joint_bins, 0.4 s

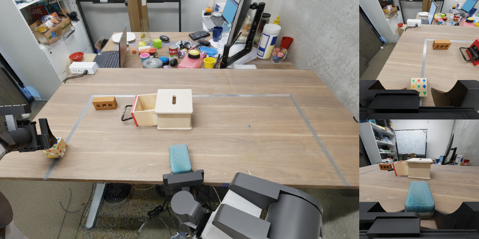R joints 58 120 34 72 49 9, 320 29 10, 98 14 -15, 15 -99 2, 70. L joints 42 106 73 -10 28 23, 398 518 90, 80 8 -60, 10 -99 0, 68. Camera 13 24 621, 69 2 -73, 2 -100 -1

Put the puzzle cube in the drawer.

128 128 128 128 128 128 102 124 142 121 142 125 126 254
